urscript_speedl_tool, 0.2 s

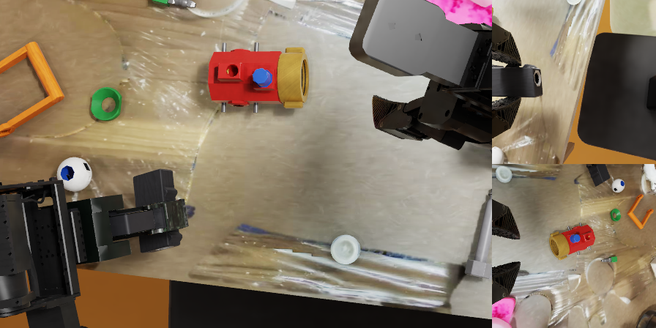R -58 748 138, -52 83 20, 36 1 93, 30. L -305 819 21, 17 98 12, -98 18 -12, 39. Camera 901, -25 96 9, 97 25 0

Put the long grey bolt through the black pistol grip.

speedl(in_tool([0.000, 0.000, 0.000, 0.00, 0.00, 0.00]), a=5) # right
rq_move(171) # right
speedl(in_tool([-0.047, -0.037, -0.038, 0.46, -0.05, -0.50]), a=5) # left
rq_move(255) # left
